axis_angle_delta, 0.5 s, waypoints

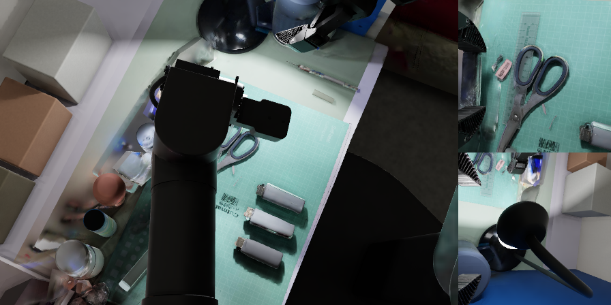R 272 -243 200, 57 4 -82, 12 -99 4, 105. L 349 -43 51, 13 1 -99, -19 98 -2, 71. Camera 197 142 878, 9 -21 -97, -91 -40 0

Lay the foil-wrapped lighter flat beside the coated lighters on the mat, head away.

left position: -8.1 -0.7 0.2; rotation: -0.20 0.11 0.97 33.0; gripper: 6.5
